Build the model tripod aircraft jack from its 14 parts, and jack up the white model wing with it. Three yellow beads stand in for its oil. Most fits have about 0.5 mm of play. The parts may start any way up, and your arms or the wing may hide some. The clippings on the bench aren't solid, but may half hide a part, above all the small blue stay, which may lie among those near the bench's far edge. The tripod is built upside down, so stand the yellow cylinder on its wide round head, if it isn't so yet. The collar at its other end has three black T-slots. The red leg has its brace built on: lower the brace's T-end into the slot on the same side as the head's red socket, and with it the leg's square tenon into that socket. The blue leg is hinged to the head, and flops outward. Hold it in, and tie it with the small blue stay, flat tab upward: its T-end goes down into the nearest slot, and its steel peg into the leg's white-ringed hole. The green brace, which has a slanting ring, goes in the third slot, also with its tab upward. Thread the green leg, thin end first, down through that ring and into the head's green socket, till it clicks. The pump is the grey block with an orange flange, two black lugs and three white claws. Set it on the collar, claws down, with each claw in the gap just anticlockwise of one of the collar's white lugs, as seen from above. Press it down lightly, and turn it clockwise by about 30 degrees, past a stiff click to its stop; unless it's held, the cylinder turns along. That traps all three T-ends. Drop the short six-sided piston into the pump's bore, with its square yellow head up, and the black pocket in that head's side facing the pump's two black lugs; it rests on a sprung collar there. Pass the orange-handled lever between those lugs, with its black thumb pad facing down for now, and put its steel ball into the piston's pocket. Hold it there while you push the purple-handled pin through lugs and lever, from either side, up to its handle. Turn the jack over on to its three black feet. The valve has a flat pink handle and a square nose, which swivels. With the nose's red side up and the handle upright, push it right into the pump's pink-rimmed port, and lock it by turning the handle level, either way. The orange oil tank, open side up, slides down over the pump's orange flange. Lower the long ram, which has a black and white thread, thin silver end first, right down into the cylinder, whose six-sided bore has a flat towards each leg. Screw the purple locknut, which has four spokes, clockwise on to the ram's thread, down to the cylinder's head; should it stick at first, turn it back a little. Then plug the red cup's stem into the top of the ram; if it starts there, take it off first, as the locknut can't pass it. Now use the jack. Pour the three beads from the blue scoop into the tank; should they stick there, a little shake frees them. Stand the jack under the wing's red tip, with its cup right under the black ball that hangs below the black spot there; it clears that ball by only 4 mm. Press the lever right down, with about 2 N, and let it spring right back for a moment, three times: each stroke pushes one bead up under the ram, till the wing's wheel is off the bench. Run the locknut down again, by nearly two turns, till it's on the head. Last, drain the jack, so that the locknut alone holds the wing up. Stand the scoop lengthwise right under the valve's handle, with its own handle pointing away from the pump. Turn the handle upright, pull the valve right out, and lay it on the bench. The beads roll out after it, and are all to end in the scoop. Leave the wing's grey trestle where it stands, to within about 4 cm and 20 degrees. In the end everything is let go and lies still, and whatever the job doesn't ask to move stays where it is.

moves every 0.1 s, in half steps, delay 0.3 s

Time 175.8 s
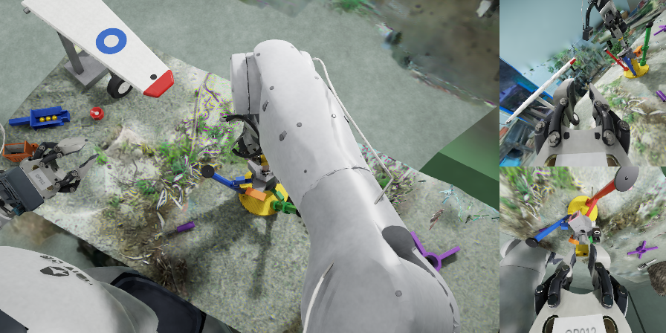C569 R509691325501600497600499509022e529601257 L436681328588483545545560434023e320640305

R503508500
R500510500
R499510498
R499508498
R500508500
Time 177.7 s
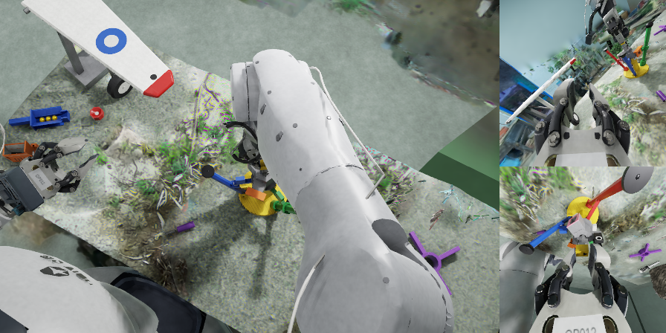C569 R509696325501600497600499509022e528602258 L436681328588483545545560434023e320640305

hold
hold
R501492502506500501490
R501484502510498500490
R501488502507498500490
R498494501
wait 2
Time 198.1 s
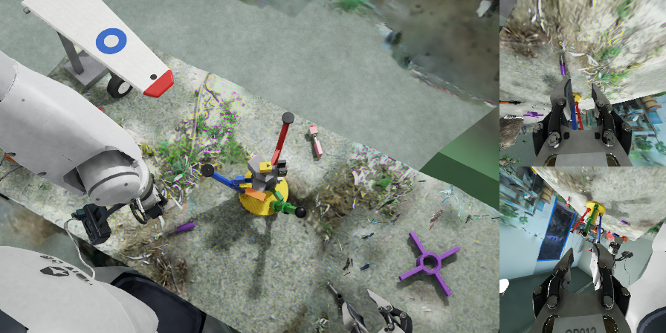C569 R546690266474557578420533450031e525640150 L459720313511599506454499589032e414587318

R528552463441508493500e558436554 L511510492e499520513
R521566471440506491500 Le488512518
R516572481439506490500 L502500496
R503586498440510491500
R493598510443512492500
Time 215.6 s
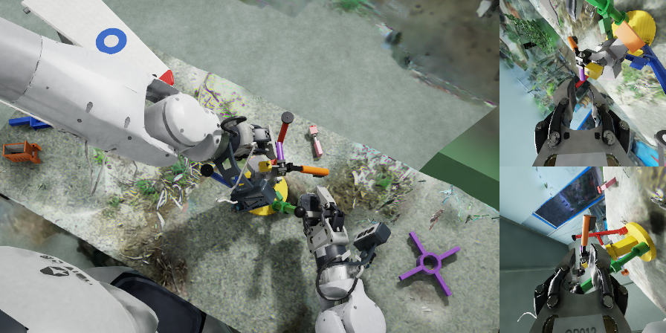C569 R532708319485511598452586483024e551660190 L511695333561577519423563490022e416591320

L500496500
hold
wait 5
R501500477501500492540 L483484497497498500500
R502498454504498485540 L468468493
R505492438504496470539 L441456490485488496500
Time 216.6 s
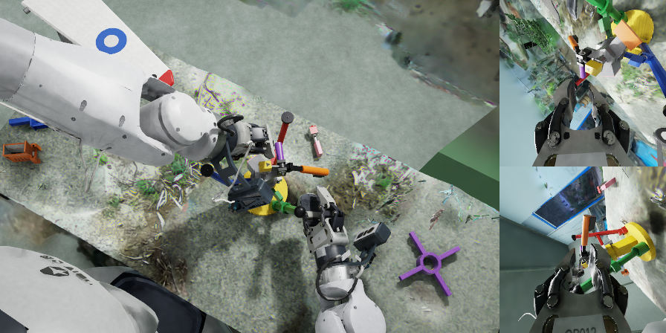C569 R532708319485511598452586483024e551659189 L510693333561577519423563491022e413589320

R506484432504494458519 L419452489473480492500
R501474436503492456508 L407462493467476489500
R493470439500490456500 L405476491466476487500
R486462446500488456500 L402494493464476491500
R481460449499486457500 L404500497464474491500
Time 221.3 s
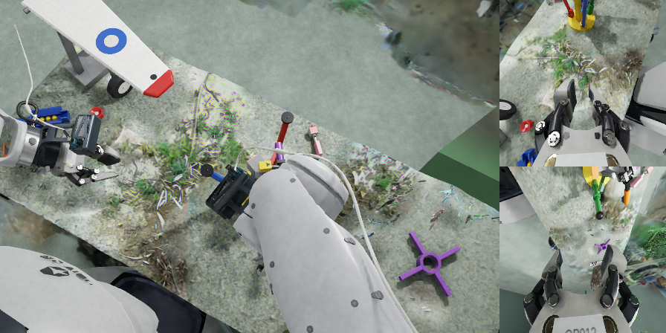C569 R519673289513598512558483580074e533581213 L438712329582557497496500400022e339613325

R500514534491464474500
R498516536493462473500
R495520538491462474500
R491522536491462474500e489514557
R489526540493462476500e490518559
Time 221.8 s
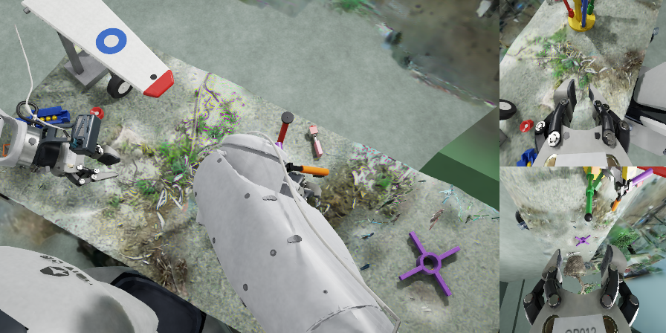C569 R521675297534593513524478595074e527579227 L438712329582557497496500400022e339613325

R485532540491460477500
R480538544491460477500 Le509494506
R476542546492460479500 Le511492505
R469552546491458480500
R463558548490458483500
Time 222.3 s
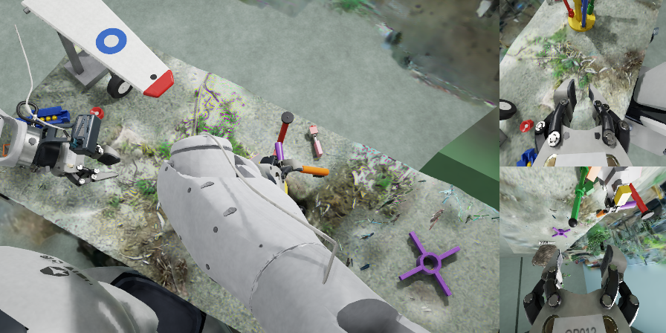C569 R519681308550584522485483597074e522582241 L439712329582557497496500400022e340612325

R449570546489460488500
R440576547489462491500
R451570535488474496500
R466558524490488503500
R485530513
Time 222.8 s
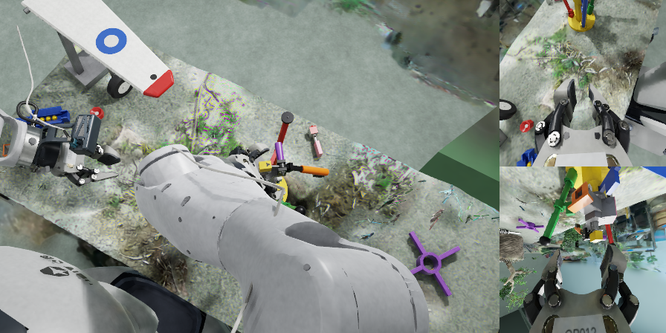C569 R510694321552577536449495586074e517591257 L438712329582557497496500400022e341612326

R495512503e489502508
Re490496503
R503498500
R503498500
hold
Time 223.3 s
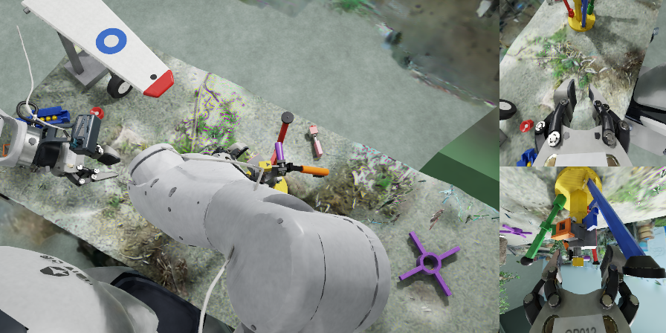C569 R504703325548580536441499581074e514598265 L438712329582557497496500400022e341611326

hold
R514518510502502499494
R524538517502502499494
R519532509
R510522503
R507516507
R510518507e490504507
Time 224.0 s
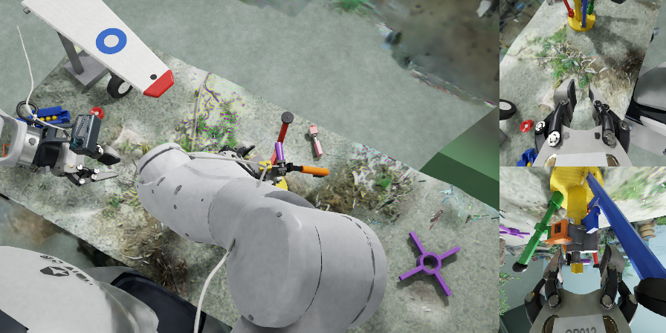C569 R507707328550579536442499581069e514600267 L438712329582557497496500400022e341611326

R509518506e487502506
R508508504500500500460
R504504502500500500460
R500502500500500500460
R499502498500500500460
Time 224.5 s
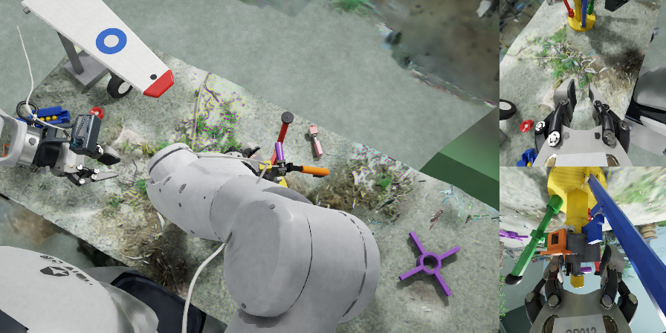C569 R509711329549579536442499582064e513602268 L438712329582557497496500400022e341611326

R499502498500500500460
R500488500
R500472500
R500460500
R499454506
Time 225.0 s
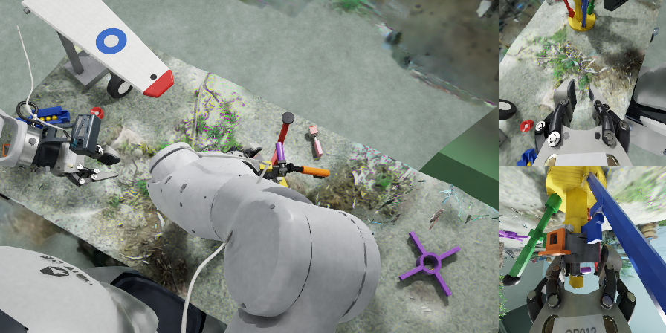C569 R509711329549579536442499582060e513601268 L438712329582557497496500400022e341611326

R499470506e489474488
R499484506e488484494
R502492503
R502494503
R501496504
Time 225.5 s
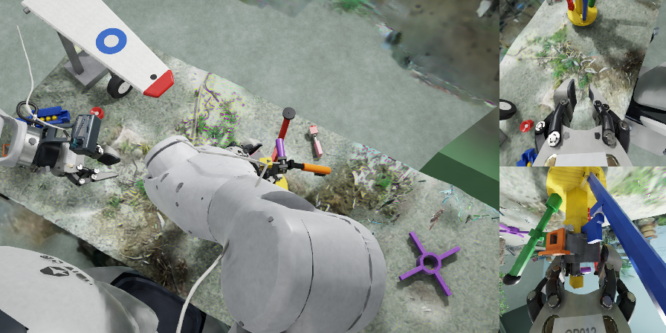C569 R509704329549580535442499582060e512597265 L438712329582557497496500400022e341611326

R501496504
R501496504
R502496503
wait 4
R507488500507504495490
R513476501516510491490
R534464500526518491490
R555458498533524491490
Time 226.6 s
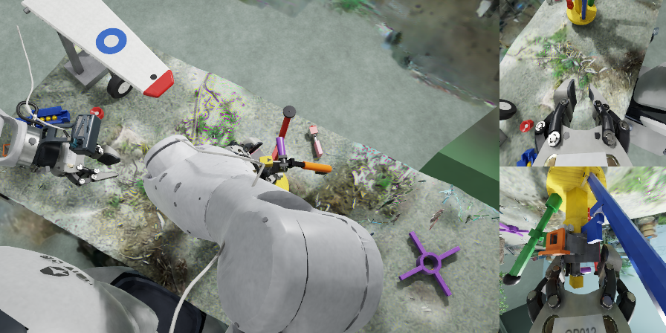C569 R510703329550579536443498582060e512596265 L438712329582557497496500400022e341611326

R574452494535526495490
R576452490534526500490
R581448487537524503490
R581446487538522505490
R584444480539520507490
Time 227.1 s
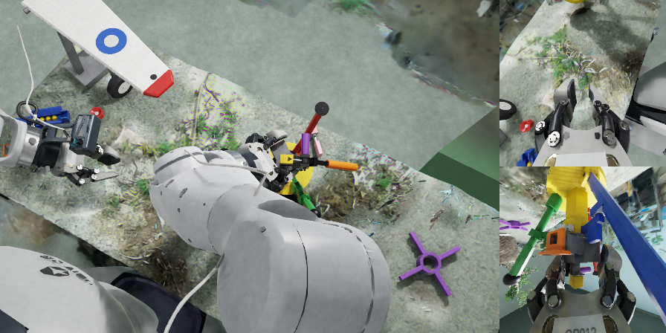C569 R521693330562564545458478588060e513592261 L438712329582557497496500400022e341611326

R583442475541518510490
R583444468541514513490e567490415
R581444465542510514490
R579448459543506516490
R575452457542502517490
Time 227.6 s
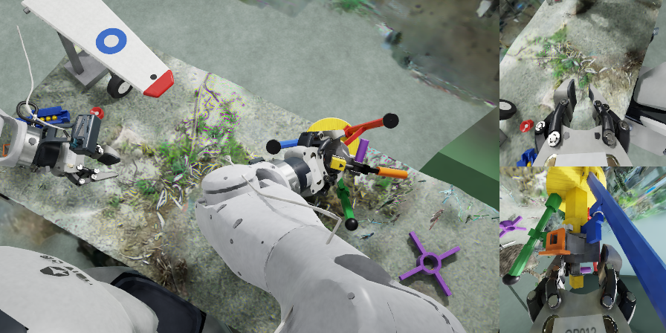C569 R542679326566550555476445580060e525588246 L438712329582557497496500400022e341611326

R568456451540500518490
R566458451541498520490
R560464450541494523490e542544352
R556468448539490524490e531558350
R547474449539488524490
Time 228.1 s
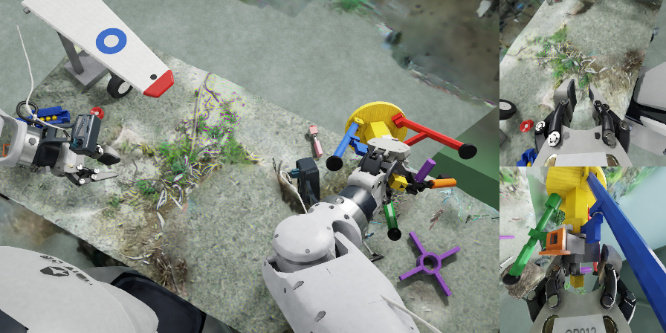C569 R560666317561535571487416553060e540590218 L438712329582557497496500400022e341611326

R544474452538488522490 Le508494504
R534484454536484523490 Le508494504
R530488456536482523490
R519498462533482523490
R515504465532482524490
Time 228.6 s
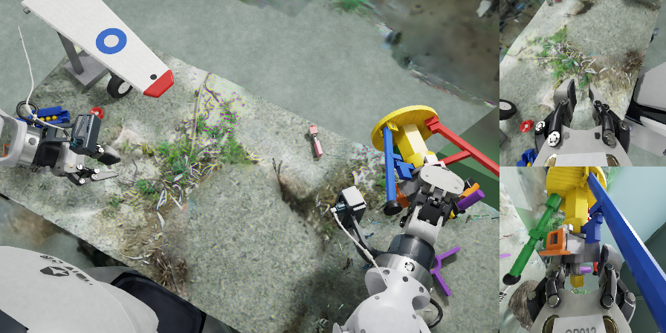C569 R571659306545520587502402521060e545601187 L439712329582557497496500400022e341611326

R500510476532478524490
R494512482531476522490
R481516491529474524490
R476518497529474524490
R483510500518486514490
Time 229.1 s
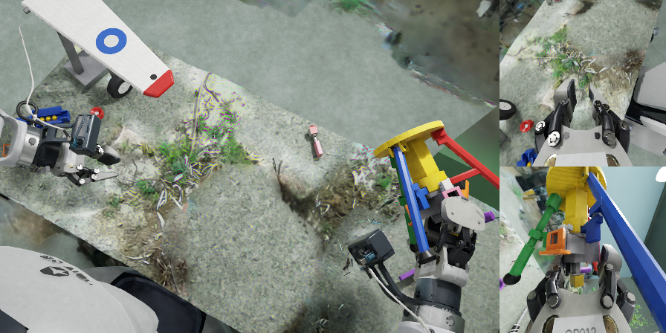C569 R573660298524500597522403495060e544610176 L438712329582557497496500400022e342611326

R497502500506498505490
R500492500
R497494500
R497494500
R496494501
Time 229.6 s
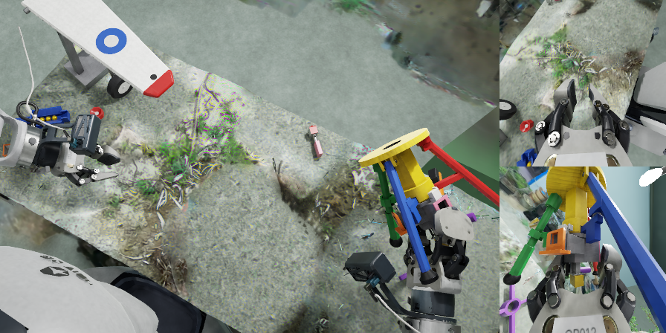C569 R570663297513488599535408485060e547620175 L438712329582557497496500400022e342611327

R497496502
R498496501
hold
hold
hold
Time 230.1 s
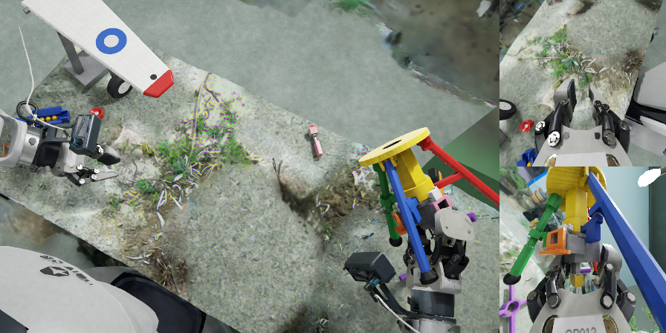C569 R570663297512488598536408484060e547621175 L438712329582557497496500400022e342611327

R477508509511488509490
R456518517524476520490
R440526526526472526490
R436526534523472525490
R421520544525472524490
R413514550526472523490
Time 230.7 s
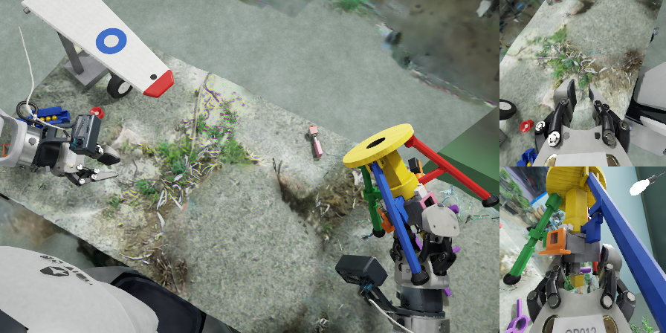C569 R563664300502477597545414479060e549630177 L438712329582557497496500400022e342611327

R407506552525474524490
R409498552523476523490
R407490552522476521490 L510480500500502497507
R407488552521478519490 L521460502502502496507
R405484550519480521490 L541436503516502491505
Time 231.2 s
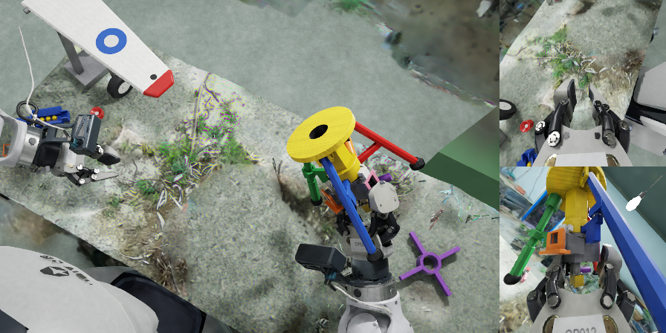C569 R542667311487456589567430475060e550657185 L438712329582557497496500400022e342610326

R404482548519480521490 L557422504528502485500
R403478547518480522490 L566416500535504480500
R403478547516480523490 L564418501538502481500
R432496549508486529490e442566561 L563422499539502482500
R460514551498492536490e442558549 L563424499540502484500
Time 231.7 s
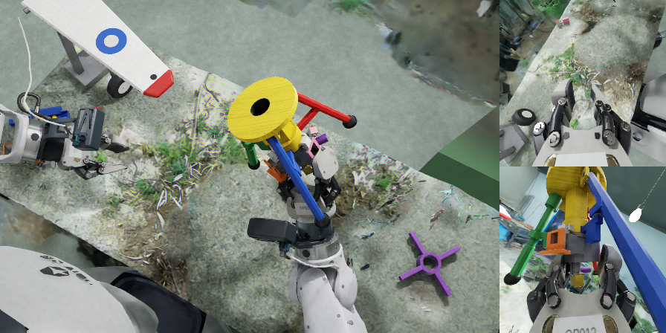C569 R519664324481438576582448478060e543680200 L447699330586551503495515401029e341607325

R502528558486494539490 L562428498541500485500
R523532560482492540490 L561430496541500485500
R528518554486492532490 L561432493540500487500e551492523
R520504545490490524490 L561434496541498488500e555490522
R509496526496492512490 L558432496539498489500
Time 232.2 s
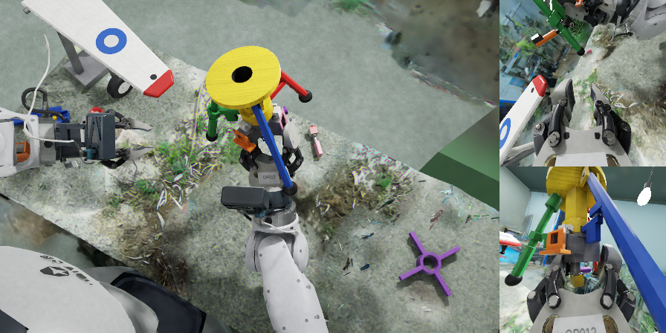C569 R510666337494434575596475486060e532692213 L462680333592533520501550414029e348604328

R500496507 L558434496539498489500
R493498500 L559432497543498492500
R493498500 L560434499543496494500e571480506
R493498500 L562430500544496496500e551496506
R493498500 L560430504541494495500
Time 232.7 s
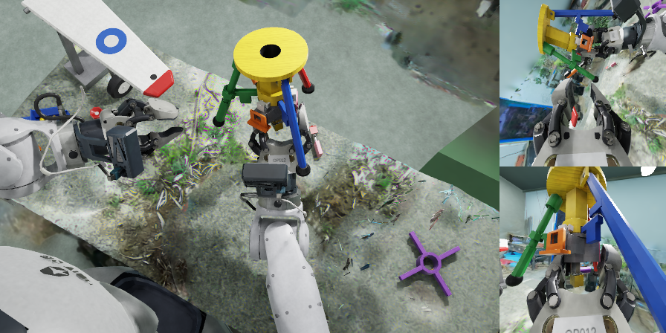C569 R514667344500439579599488491060e530694217 L477663333593514533510578438029e364599332

R494498499 L564428504536496499500
R497498500 L570424505534496503500e542472487
L562436508521498505500e513498498
L550450509505498504500
L526472506
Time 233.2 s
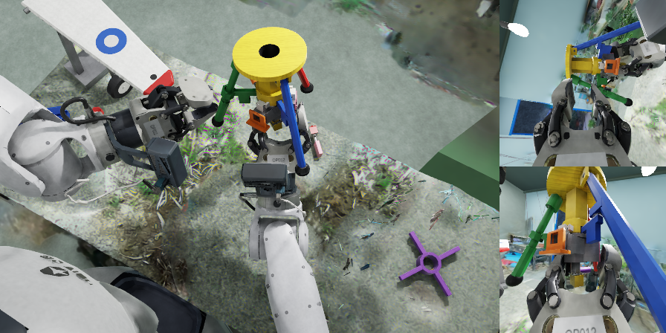C569 R514667344499439579599488491060e529694217 L492647335592500540512595470029e380593332

L512484499e498508504
Le495510506
hold
hold
hold
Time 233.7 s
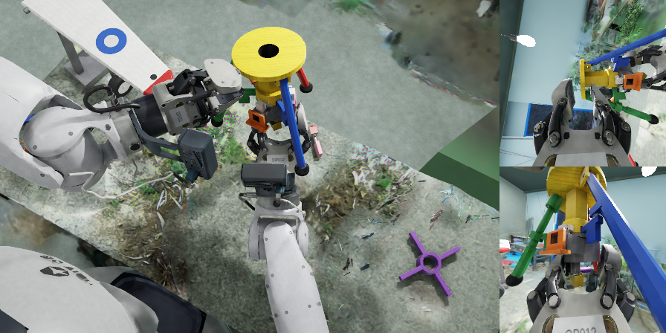C569 R513667344499438579599488492060e529694217 L500639336591501541510597476029e382592331

L513500508500500500493
L523502511500502500493
L527502510499502498495e508528514
L520504508e503530515
L516502508
L513500508
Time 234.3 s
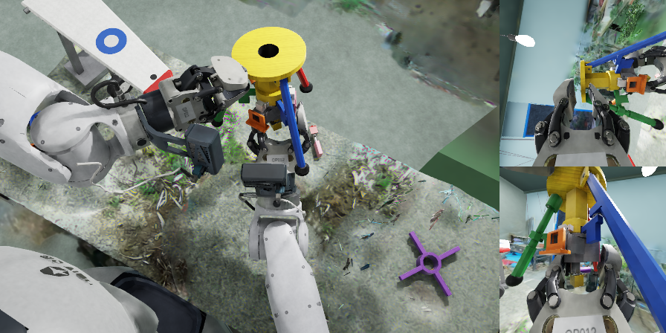C569 R513667344499438579599488492060e529694217 L503639337592500540510597476023e383594332

L512500504
L514502502
L514502502e505514507
L514500502e503514505
L507500503500500500478
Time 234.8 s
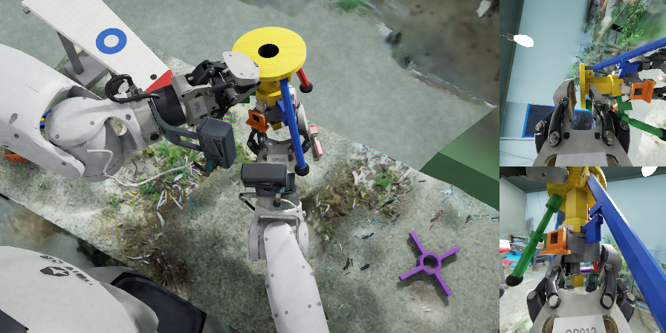C569 R513667344499438579599488492060e529694217 L506639339592500540511596475022e384598334

L503500500500500500478
L500502497500500500489
L500502497500500500492
L502502499500500500492
L502502499500500500492
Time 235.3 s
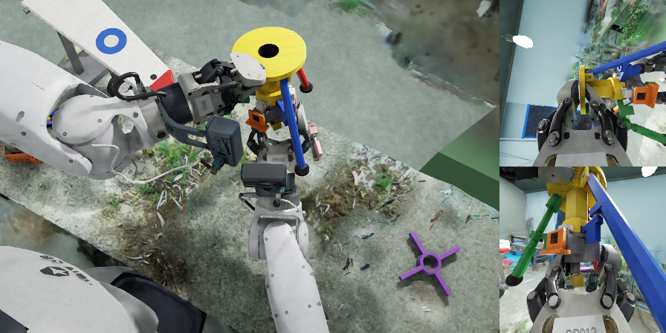C569 R513667344499438579599488492060e529694217 L508639340592500540511596476009e385599335

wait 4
R498500501500500500514
R498500501500500500513
R500500500500500500511
R503506500 L498492501
R503506500 L498492501
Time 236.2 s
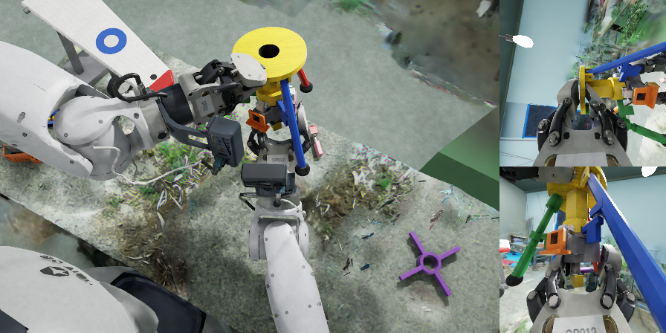C569 R513667344499438579599488492065e530694217 L508640340592500540510596475009e385600335

R501506502 L500492503
R500506500 L501494502
R501514487 L500494500
R501520477 L500496500
R500520476
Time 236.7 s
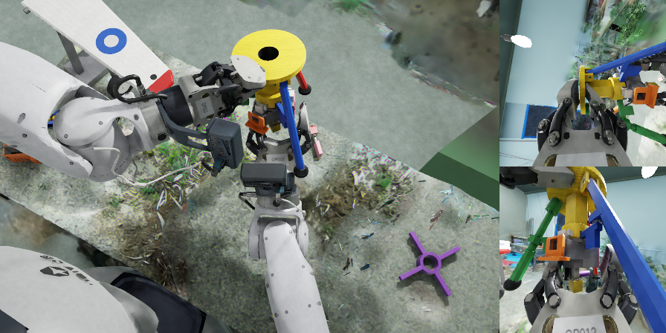C569 R513666344499438578599488492071e530694217 L508640339591501540510596475009e385600335

R500512486
R499508488
R501508487
R501510487
R500508490
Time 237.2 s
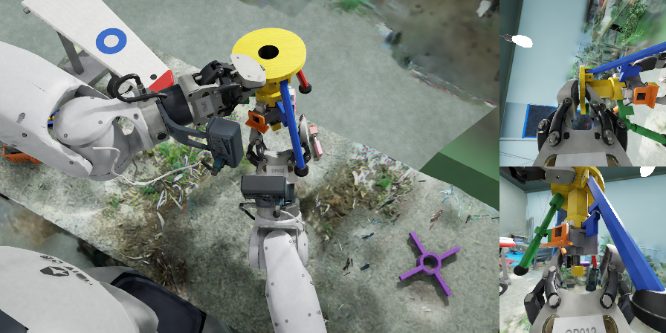C569 R513670340499438579599488492071e530694214 L508639340591500540511596475009e385600335

R500506490
R500506490
R500508490
R501506492
R501502494
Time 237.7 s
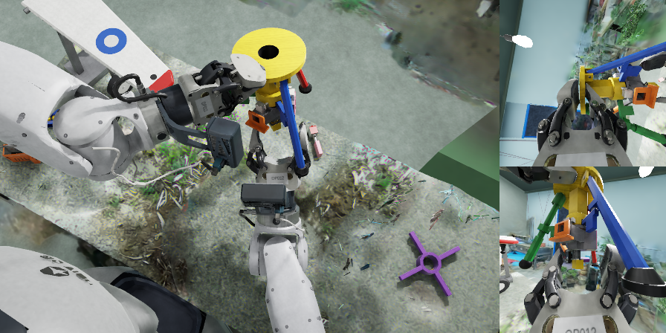C569 R513672338499438579599488492071e530694212 L508639340591500540511596475009e385600335

hold
hold
hold
hold
R514508488499490498500
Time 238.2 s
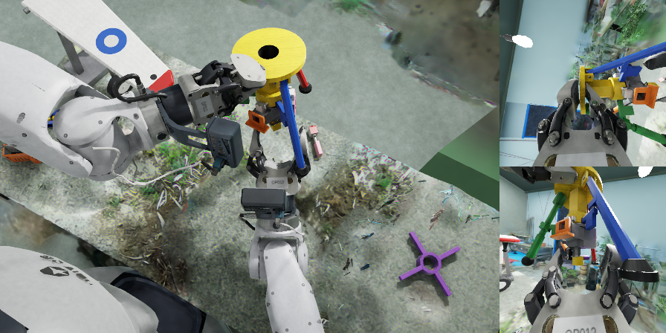C569 R513673336499438579599488492071e531693210 L508639340591500540511596475009e385600335

R528516478499478496500
R560526477487474499500
R578528482473472504500
R580524482466476507500
R577522484463482509500
R565518481461486511500
R560516477458488510500
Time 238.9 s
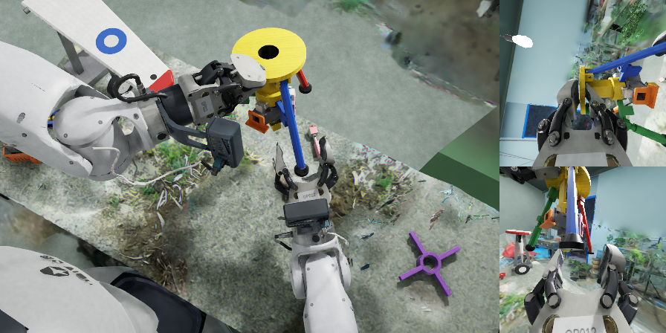C569 R525679332483449584599492514071e539685203 L508639340591500540511596475009e385600335

R548514471457488508500e527436451
R542512465459490507500e521434453
R530512456459490505500 L491496501506508498492
R521516451457488501500 L481492501514516495492
R508516445458486496500 L465492503516526498492
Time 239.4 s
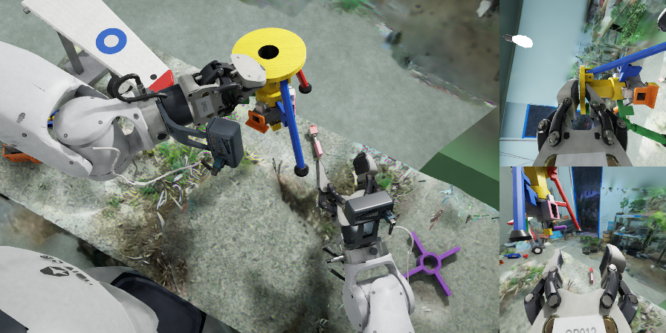C569 R541684326476481595596510526071e548668192 L508639340591500540511596475009e384600335

R499516440459484490500 L458490496518536502492
R488518438462482481500 L457490484510538507492
R483518438465482475500 L461496473502538513492
R477520440469482473500 L472500446489534520492
R477524443471482469500 L478506435480528524492
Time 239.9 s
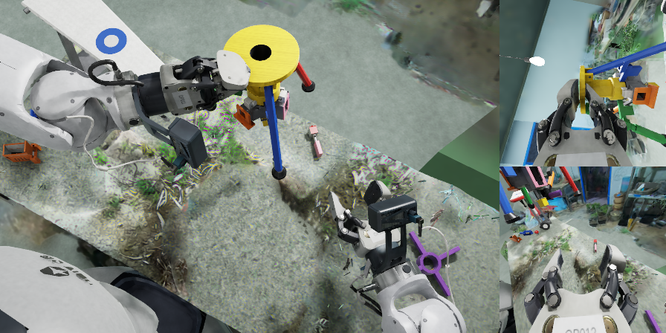C569 R544690312466519592593519531071e552648182 L502636336599495516507599485009e372600335

R473528445473484465500 L488508410476524525492
R475528447476486463500 L492512403472520527492
R471538449482492471500 L468476434483516514492
R469548449489500481500 L441436473497512502492
R483540458497506500500e492454499 L422424514505502494492
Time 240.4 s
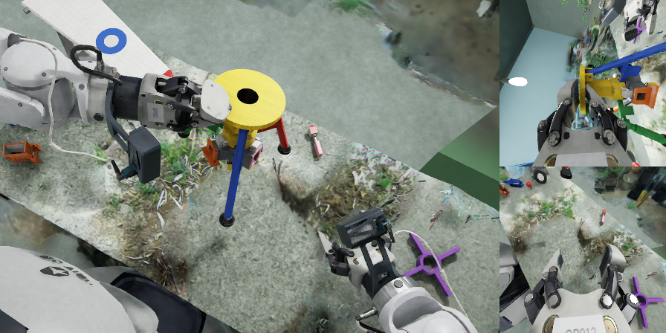C569 R539697297463552577591503541071e550632178 L496639320598515489482594471009e360598331

R500524468503510515500e494468502 L414434517511502492492
R512516482503508510500 L405452521511500492492
R507512490 L402460521513498491492
R500504497 L399474520513498494492
L397482517511498495492
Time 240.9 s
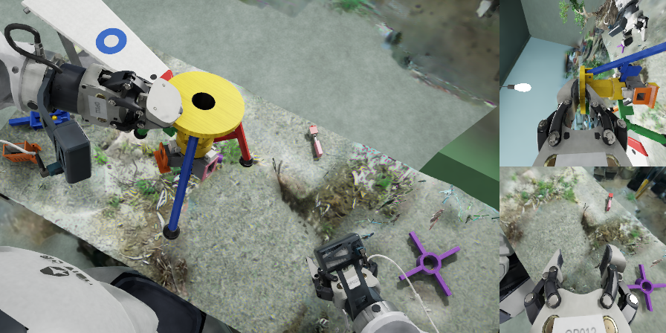C569 R536703288469557576592499538071e548622176 L479626316597517481479594475009e341601322

L438490510504498495492
L481492504
L499500496
hold
hold
